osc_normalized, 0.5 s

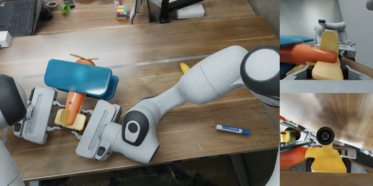R 442 206 103, 54 84 -4, -79 50 -35, 57. L 477 276 95, -25 -97 -6, -93 25 -27, 57. Camera 5 57 882, 56 -8 -82, -14 -99 0

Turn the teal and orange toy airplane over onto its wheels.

[-0.001, 0.000, -0.075, 0.070, 0.153, -0.012, -0.19, 0.003, 0.003, -0.079, 0.069, 0.152, -0.008, -0.19]
